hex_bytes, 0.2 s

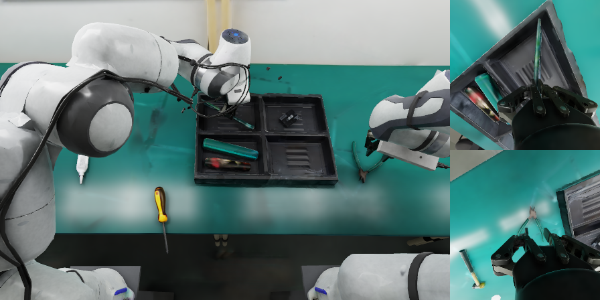R 480 754 387, 0 100 0, -91 0 41, 44. L 28 806 576, -1 100 1, 56 0 83, 12. Camera 847, 1 88 47, 100 -1 0

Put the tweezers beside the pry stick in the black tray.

8008008008008008007F18018057F4800800800FFD
